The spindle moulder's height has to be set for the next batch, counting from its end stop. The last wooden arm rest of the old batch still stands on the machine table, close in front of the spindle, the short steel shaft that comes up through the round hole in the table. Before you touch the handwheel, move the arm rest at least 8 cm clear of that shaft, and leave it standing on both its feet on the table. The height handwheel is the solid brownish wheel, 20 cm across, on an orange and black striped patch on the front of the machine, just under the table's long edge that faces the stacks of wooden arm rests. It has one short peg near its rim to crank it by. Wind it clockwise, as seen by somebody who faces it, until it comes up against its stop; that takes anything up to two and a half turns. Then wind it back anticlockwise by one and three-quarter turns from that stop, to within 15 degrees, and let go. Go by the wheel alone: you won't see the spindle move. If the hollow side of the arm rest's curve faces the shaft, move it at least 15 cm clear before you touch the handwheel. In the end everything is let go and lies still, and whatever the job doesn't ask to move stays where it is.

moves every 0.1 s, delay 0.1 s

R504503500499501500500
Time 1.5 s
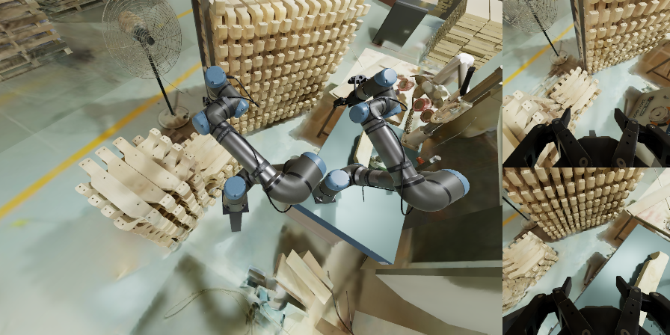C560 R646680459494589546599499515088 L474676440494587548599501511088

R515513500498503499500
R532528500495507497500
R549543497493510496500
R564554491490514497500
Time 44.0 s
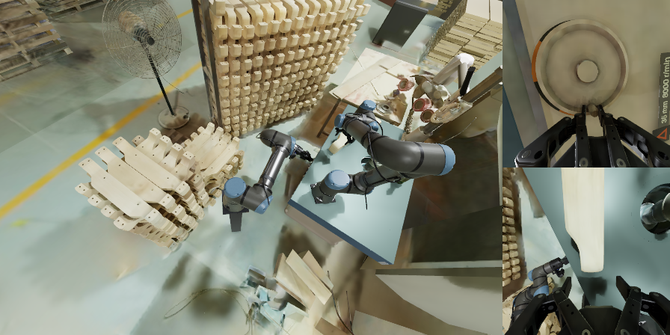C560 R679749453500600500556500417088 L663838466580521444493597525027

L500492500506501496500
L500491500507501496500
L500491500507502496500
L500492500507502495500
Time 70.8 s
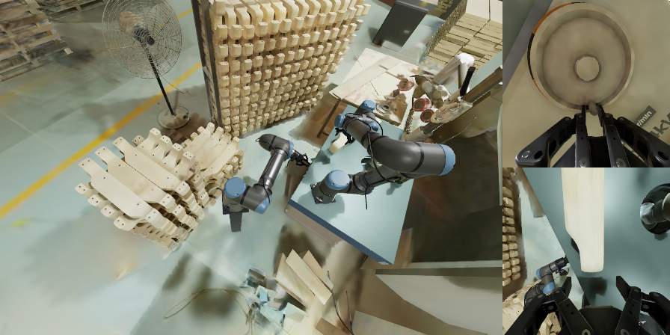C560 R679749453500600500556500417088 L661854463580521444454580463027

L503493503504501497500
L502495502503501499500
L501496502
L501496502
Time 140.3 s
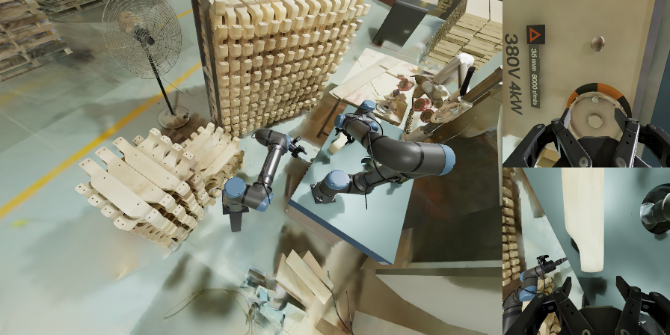C560 R679749453500600500556500417088 L651842475581521445523403496088

hold
hold
hold
hold
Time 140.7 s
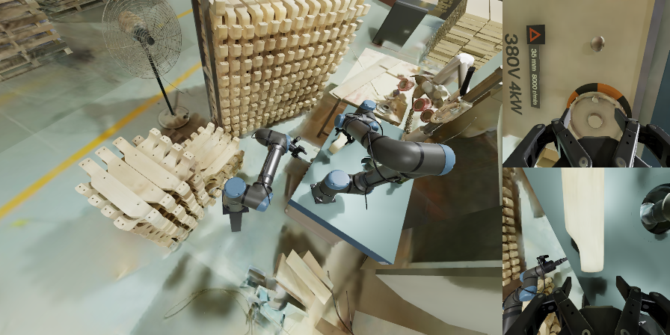C560 R679749453500600500556500417088 L651842475581521445523403496088

done
